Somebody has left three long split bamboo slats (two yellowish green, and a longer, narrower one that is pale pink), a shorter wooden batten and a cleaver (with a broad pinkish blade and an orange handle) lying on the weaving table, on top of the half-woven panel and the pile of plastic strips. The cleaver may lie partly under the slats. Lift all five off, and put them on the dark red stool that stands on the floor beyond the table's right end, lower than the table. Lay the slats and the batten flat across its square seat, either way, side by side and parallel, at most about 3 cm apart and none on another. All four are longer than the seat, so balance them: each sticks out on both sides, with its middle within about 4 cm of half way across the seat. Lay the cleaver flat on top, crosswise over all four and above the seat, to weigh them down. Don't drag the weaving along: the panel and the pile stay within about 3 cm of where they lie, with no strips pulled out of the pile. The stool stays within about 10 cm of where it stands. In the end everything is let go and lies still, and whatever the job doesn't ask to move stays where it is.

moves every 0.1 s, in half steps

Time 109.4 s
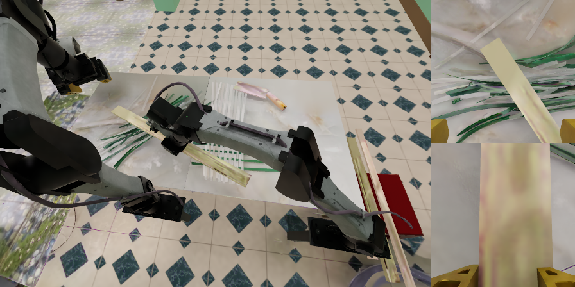C561 R451632327456586526551500586032 L399585353481590540590500543070

R503494499
hold
R503504499
R503508499
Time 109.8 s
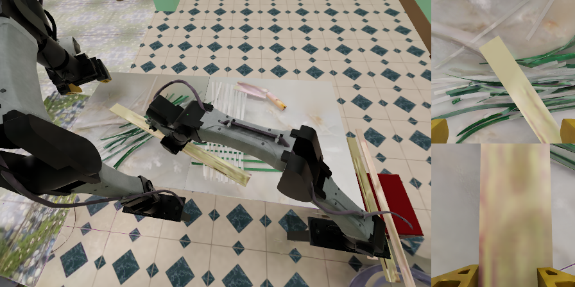C561 R451630327455585527551500586032 L399585353481590540590500543070

R503510499
R503510499
R503510499
R517510507499504497490
R530510516499506497490
R552508531500510500490
R567500542501514503490
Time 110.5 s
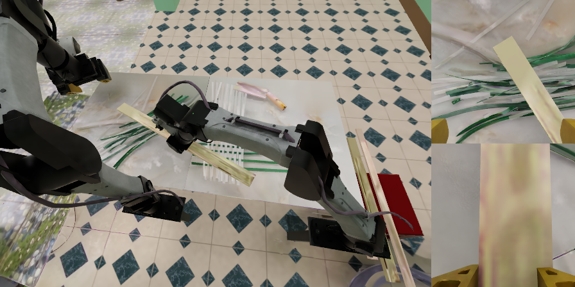C561 R455633328457586527553500585032 L399585353481590540590500543070

R570496541502514501490
R571496539502514501490
R568502535500512500490
R570508534501512498490
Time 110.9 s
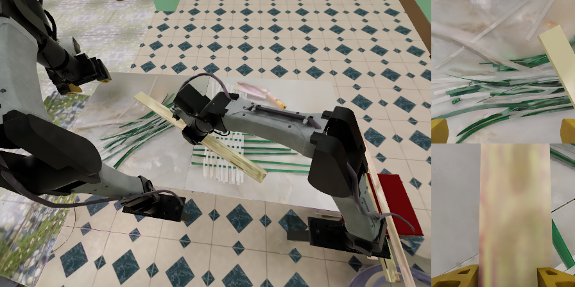C561 R469631336459585532561500579032 L399585353481590540590500543070

R573510538501512498490
R576508536500512500490
R573506533500512500490
R574506531500512500490
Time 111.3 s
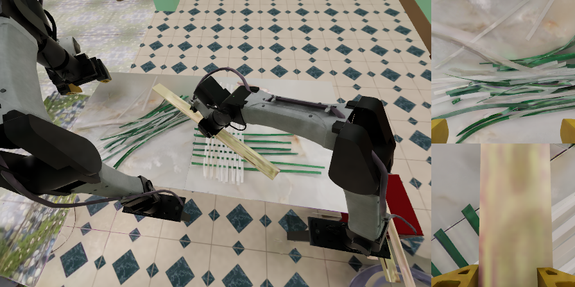C561 R483631343462585535567500574032 L399585353481590540590500543070

R574508529500512500490
R573510529500512500490
R575512528500512500490
R576512526500512500490
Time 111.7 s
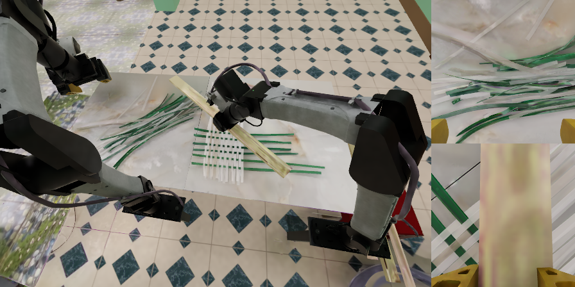C561 R494631348464585538573500569032 L399585353481590540590500543070

R575512521498510499490
R576512519498510499490
R577514517500510500490
R576514515500510500490
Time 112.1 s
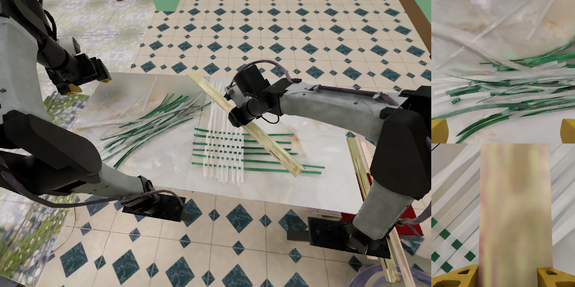C561 R510631353467585542579500562032 L399585353481590540590500543070

R577514511498510499490
R580516510498510499490
R578516509500510500490
R579518507498510499490
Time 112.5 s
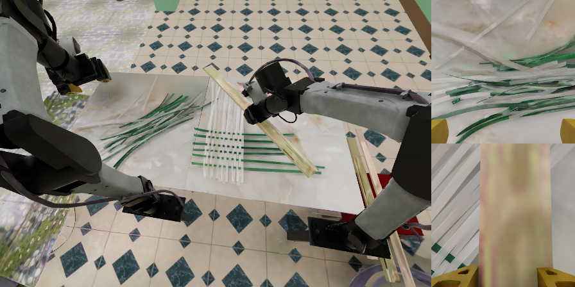C561 R523631355470585544583500556032 L399585353481590540590500543070

R578518503498510499490
R577518502498510499490
R576518498498510499490
R578520494498510499490
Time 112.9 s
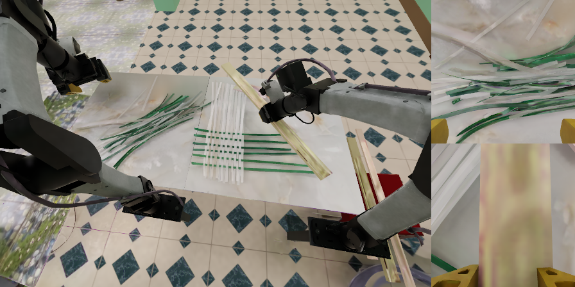C561 R539632356474585547588500548032 L399585353481590540590500543070

R576520492498508499490
R577522490498508499490
R578522488498508499490
R576522487498508499490
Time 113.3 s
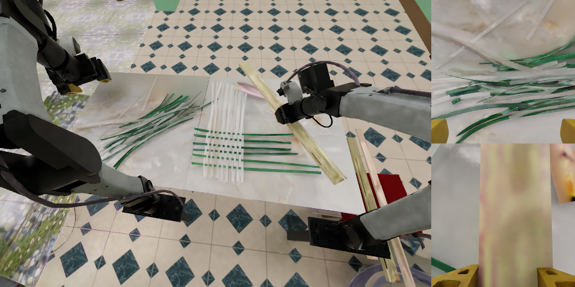C561 R553633355478585549591499541032 L399585353481590540590500543070

R575522484497506501490
R575522480497506501490
R573524479497506501490
R572524475497506501490
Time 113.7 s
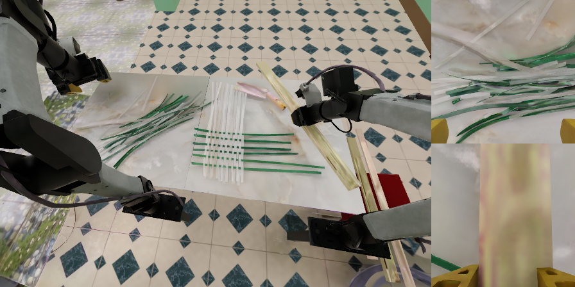C561 R566634352481584550593500536032 L399585353481590540590500543070

R571524472497504501490
R567524471497504501490
R567524471497504501490
R566526468497504501490
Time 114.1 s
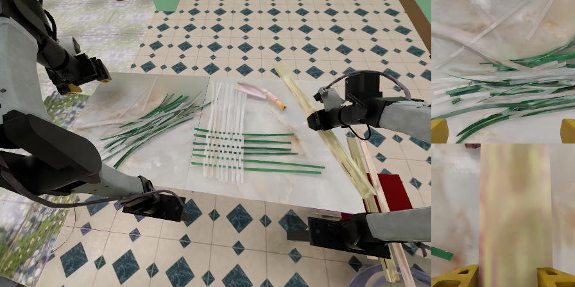C561 R581635347485584552596499528032 L399585353481590540590500543070

R566526468497502501490
R565526466497502501490
R564526463497500501490
R561526460497500503490
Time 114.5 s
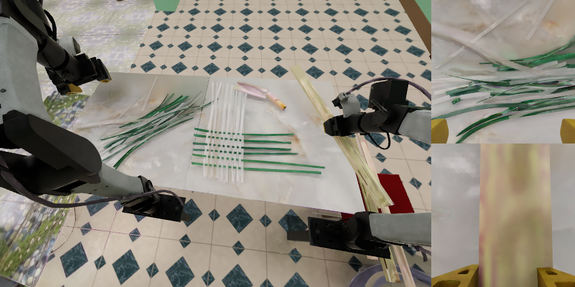C561 R595637342489584553597499522032 L399585353481590540590500543070

R559526459497500503490
R558526456497500503490
R556528456497500503490
R555528453496500505490
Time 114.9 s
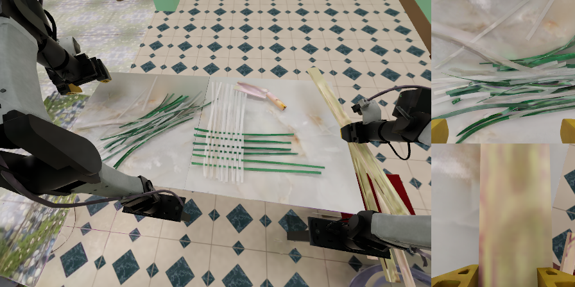C561 R608638336493584554599498517032 L399585353481590540590500543070

R553530452496498505490
R551528453496498505490
R551528453496498505490
R551528453495498507490
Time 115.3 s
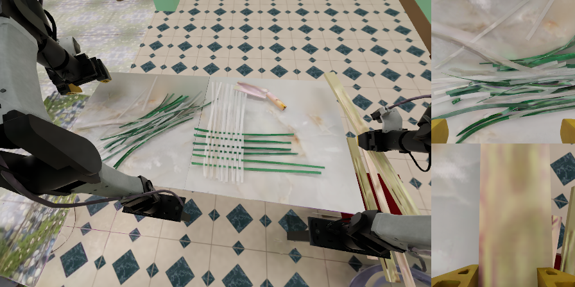C561 R620639328496584554599497511032 L399585353481590540590500543070

R550530455497498507490
R551532458497498507490
R552534460496496509490
R551534462496496509490
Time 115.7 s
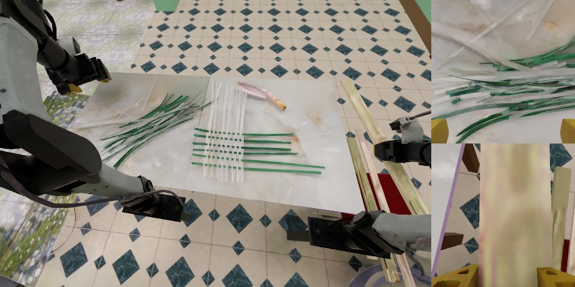C561 R630641320498584554600498507032 L399585353481590540590500543070

R560526468500498506490
R568516475502498505490
R566516474504498506490
R566520474504498506490
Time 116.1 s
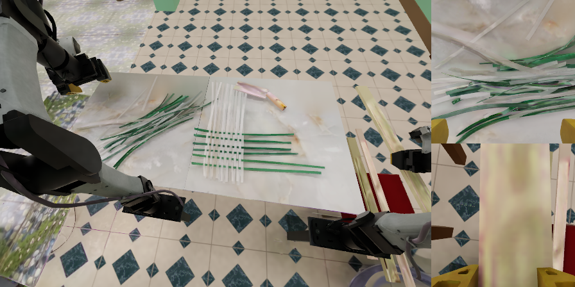C561 R643643312501585553600498502032 L399585353481590540590500543070

R565522472504498506490
R564524474503498508490
R566528474503498508490
R567534477504500506490
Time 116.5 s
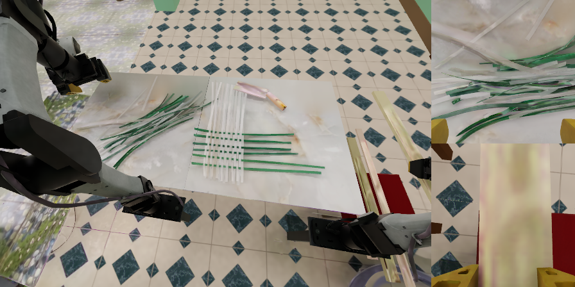C561 R655645305503585553600498498032 L399585353481590540590500543070

R565538476504500506490
R560548479503500508490
R562556479505500509490
R557562482505500509490
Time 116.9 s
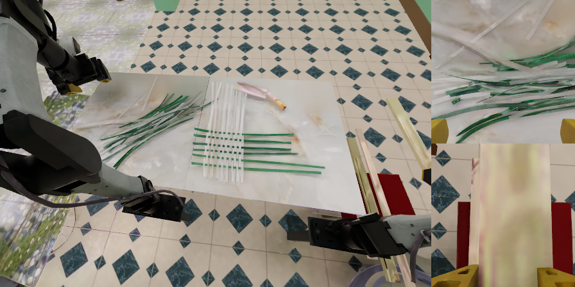C561 R667650299504585552600498494032 L399585353481590540590500543070

R553570486506498507490
R553576491507498505490
R548580493506498507490
R538590496505498509490
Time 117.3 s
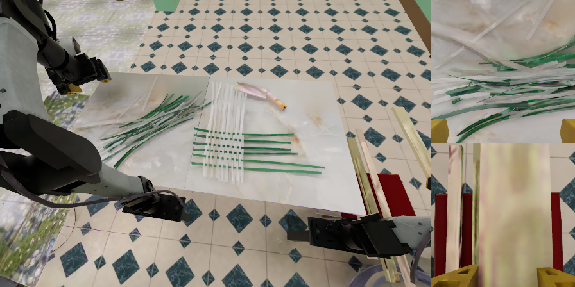C561 R676659295506585552600498493032 L399585353481590540590500543070

R532596500506498507490
R526598504506498507490
R519602505507498509490
R517604507507498509490
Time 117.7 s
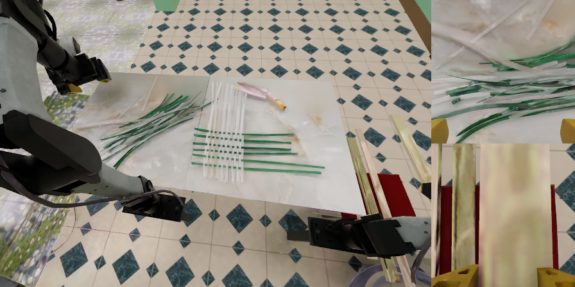C561 R682672294507585552600497492032 L399585353481590540590500543070

R514606508507498509490
R510608508505498510490
R510610508505498510490
R510608508505498509490
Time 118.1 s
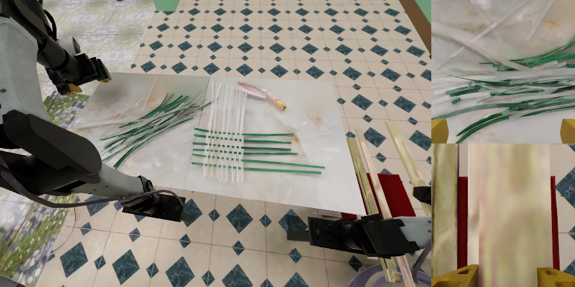C561 R687686294506585552600497492032 L399585353481590540590500543070

R506610502505498509490
R500612500505498509490
R499612497505498509490
R490606494505498510490
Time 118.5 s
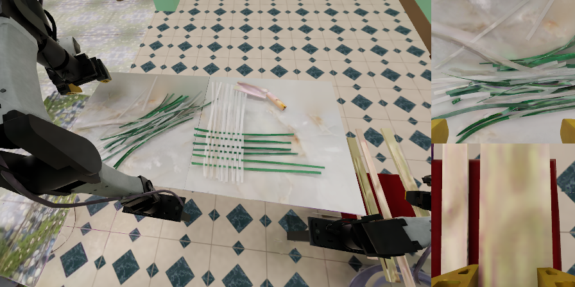C561 R691699293507585552600497492032 L399585353481590540590500543070

R485596490506496511490
R480584490507496509490
R480574492506496507490
R475566497506498507490
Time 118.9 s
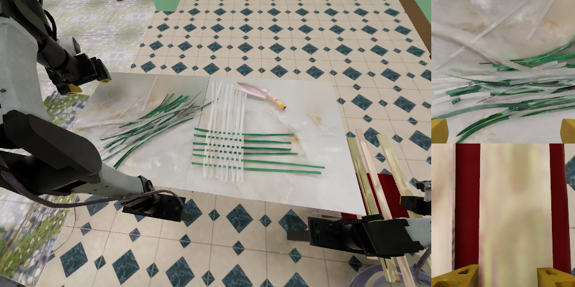C561 R692707290506585552600497492032 L399585353481590540590500543070

R476558501507498509490
R473554502507498509490
R472554500507498509490
R470554499506498511490
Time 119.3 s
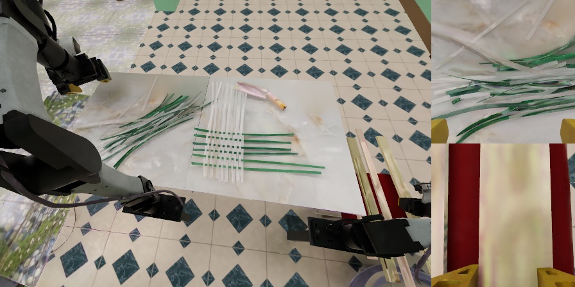C561 R692710289507585552600497492032 L399585353481590540590500543070

R470556501506498511490
R470554501507498509490
R467552502506498511490
R468546505507498509490
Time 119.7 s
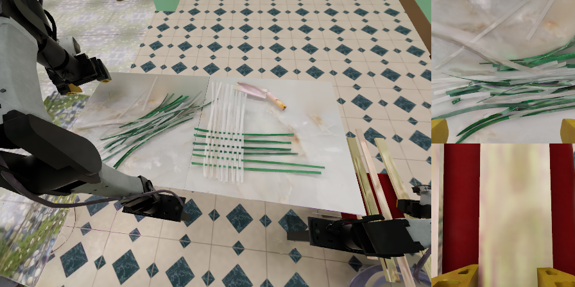C561 R692713288506585552600497492032 L399585353481590540590500543070

R470540505507498509490
R471538508507498509490
R469538507506498511490
R469538507506498511490
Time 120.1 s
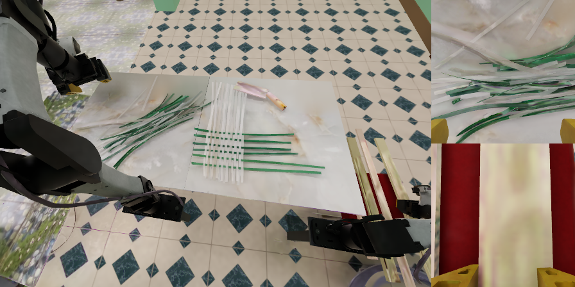C561 R692714288506585553600498493032 L399585353481590540590500543070

R470534505505498510490
R477522504503498508490
R490508503
hold
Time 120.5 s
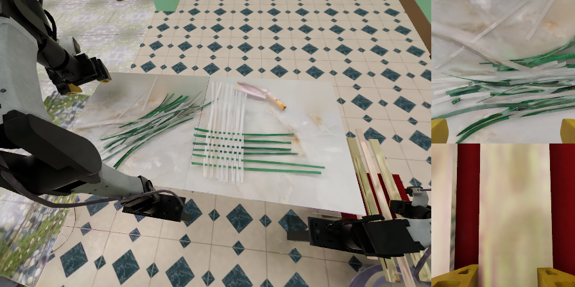C561 R688718289502584555600501494032 L399585353481590540590500543070

hold
hold
hold
hold
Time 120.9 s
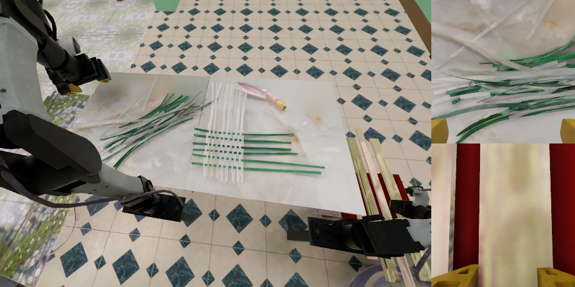C561 R689718289502583555600502494032 L399585353481590540590500543070

hold
R500500500498500499514
R500500500498500499509
R500500500498500499507
hold
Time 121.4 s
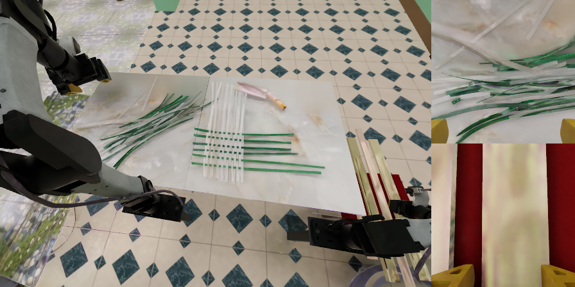C561 R688718289502583555600502494040 L399585353481590540590500543070

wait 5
R509492499499500497500
R517480500500500494500
R525458501499500491500
R533434502500500489500
R529402503500500489500
R518378503499500491500
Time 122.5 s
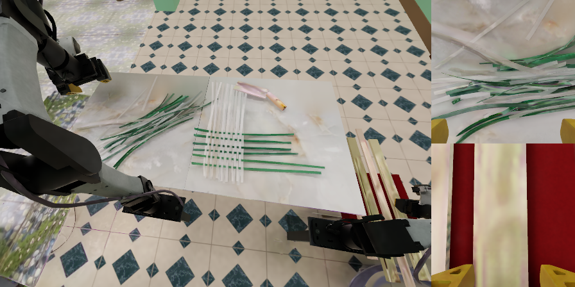C561 R691710289505583555600498494040 L399585353481590540590500543070

R494368510498498495505
R476368516494496498505
R458372524489496500511
R447376535487494501508
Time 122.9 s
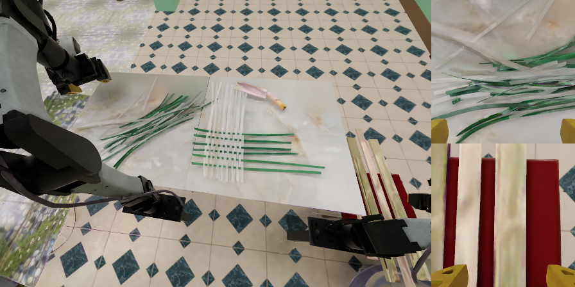C561 R687689291504585553600498496050 L399585353481590540590500543070

R443378540484494502511
R443382536484494502508
R444384532482496502507
R443384529483496500500
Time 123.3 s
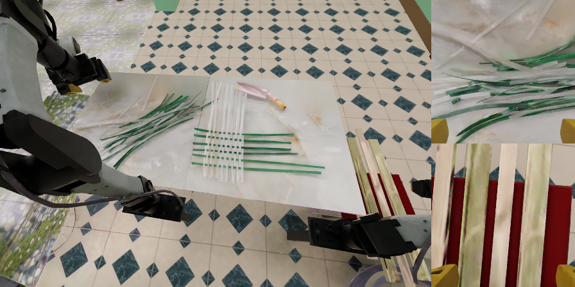C561 R677670297499589546600500503061 L399585353481590540590500543070

R443388529483496500500
R444394527485498500500
R458418520487500499500
R470440512490502498500
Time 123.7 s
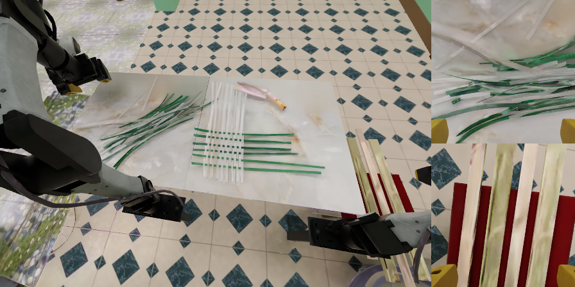C561 R669654302496592540600501507062 L399585353481590540590500543070

R483466504492504499500
R494480500494504500500
R498486499
R500486500
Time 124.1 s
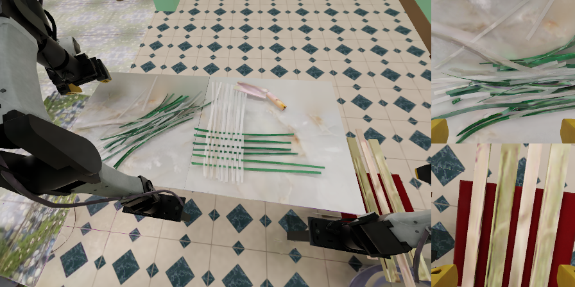C561 R667653302496593537600502507062 L399585353481590540590500543070

R501486503
R501486503
R501486503
R503486503
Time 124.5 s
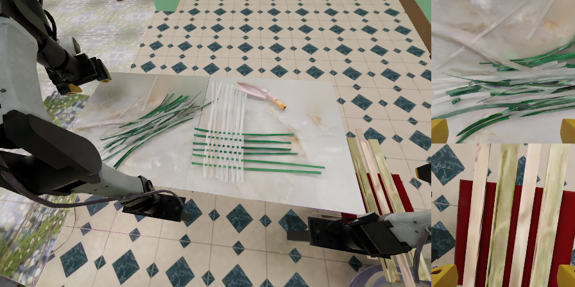C561 R667652302496593536600502506062 L399585353481590540590500543070

R503492503
R503496503
R504498501
R504498501
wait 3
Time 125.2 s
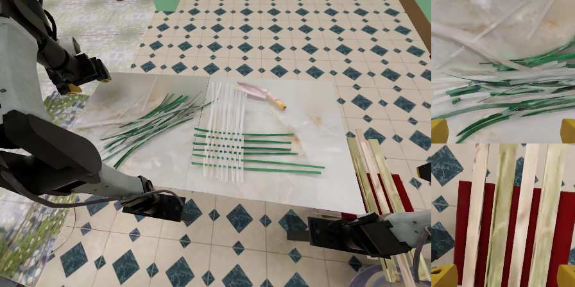C561 R668651303497593537600501506062 L399585353481590540590500543070

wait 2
R498498506500498500500
R494494526500496500500
R488488553500490500500
R477484586500486500500
R464482613500484500500
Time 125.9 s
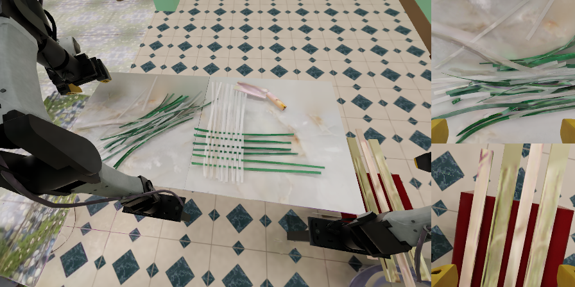C561 R666646313497593537599498513062 L399585353481590540590500543070

R447482634499482504500
R425486647498480506500
R402490657495480507500
R376490662494478509500
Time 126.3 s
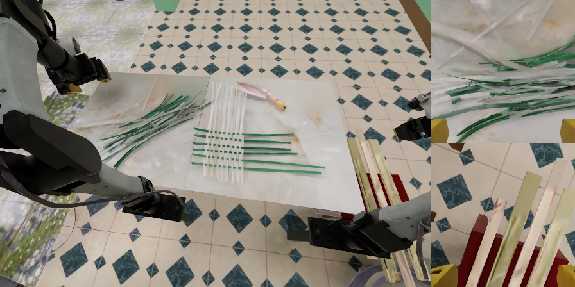C561 R652638340492592538595496530062 L399585353481590540590500543070

R352488661494478509500
R329484654495478507500
R310486638495480507500
R293486620495480507500
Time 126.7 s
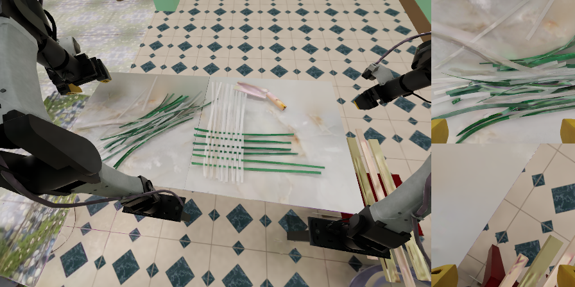C561 R621629368484591538588495548062 L399585353481590540590500543070

R288490597493482508500
R288492573493484506500
R296496553493484506500
R311500533493488506500
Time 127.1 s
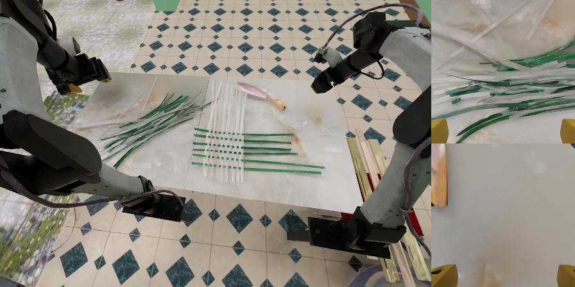C561 R583621380476590536579496562062 L399585353481590540590500543070

R334506518493490506500
R364514507492494503500
R400520502491496501500
R444528501489500500500
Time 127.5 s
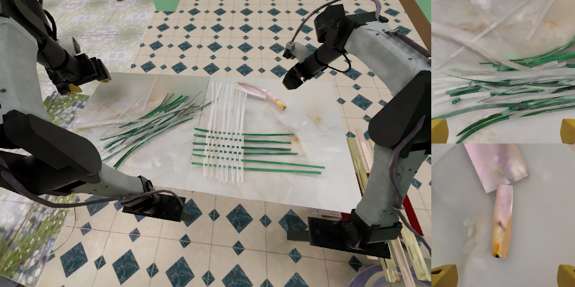C561 R558617381471589534573498568062 L399585353481590540590500543070

R479536505490504498500
R500540506492506499500
R509540506493504497500
R507540505493504497500
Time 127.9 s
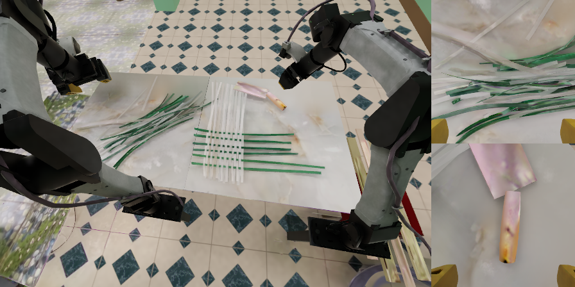C561 R556616381471589534574498567062 L399585353481590540590500543070

R507540505493502497500
R507540505493502497500
R507538505492502499500
R505526504
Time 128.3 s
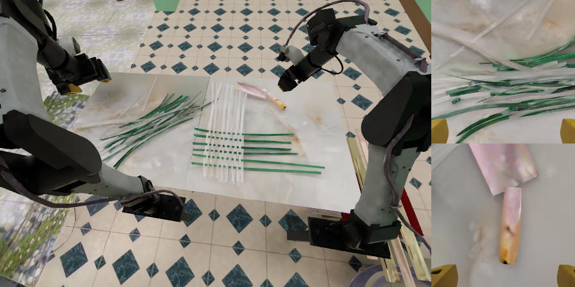C561 R556620381472590532574499567062 L399585353481590540590500543070

R502512501
hold
R500496500
R500496500
hold
R500496500
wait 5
R496506505503500503492
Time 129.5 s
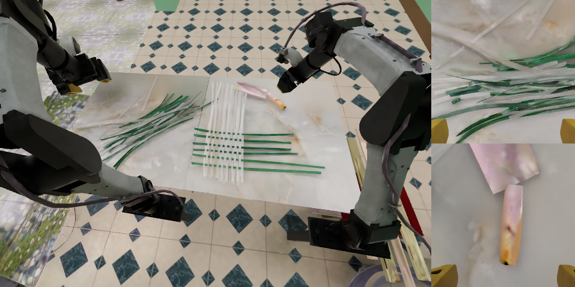C561 R556622382472591531574500567060 L399585353481590540590500543070

R494516510502502507492
R485544516499502514495
R477572519495504524500
R481574510491502522500
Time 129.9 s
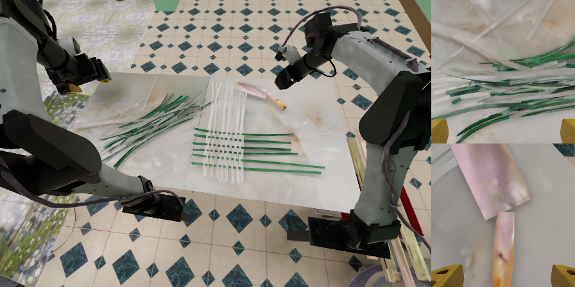C561 R554623387467586539575499566054 L399585353481590540590500543070

R483592506485504522500
R483592510488504525500
R481590514490504526500
R487592499484502519500
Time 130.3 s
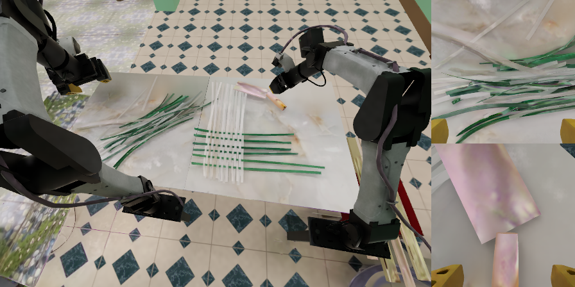C561 R551635392458582539576508564054 L399585353481590540590500543070

R492584493481502514500
R494570489484500509500
R497560490484500507500
R499554491487500506500
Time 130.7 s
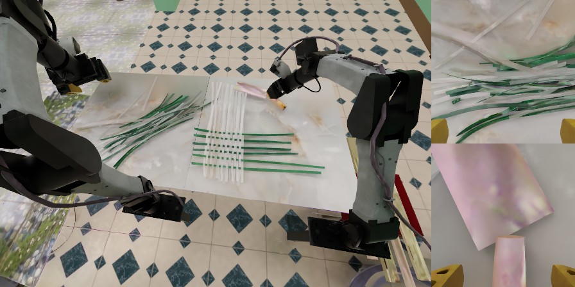C561 R550643392456582535576514563054 L399585353481590540590500543070

R500546494490500505500
R501538496492500503500
R501534496492500503500
R501536496492500503500
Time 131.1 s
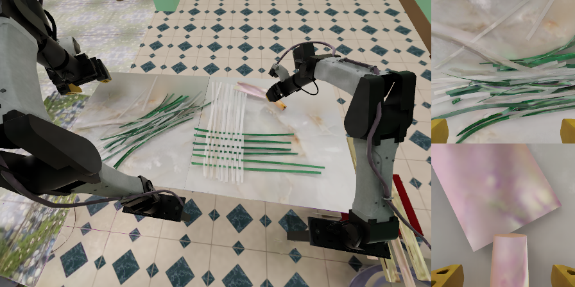C561 R550647392455583533576516563054 L399585353481590540590500543070

R501536498492500503500
R503528499494500504500
R502518501
R502510501
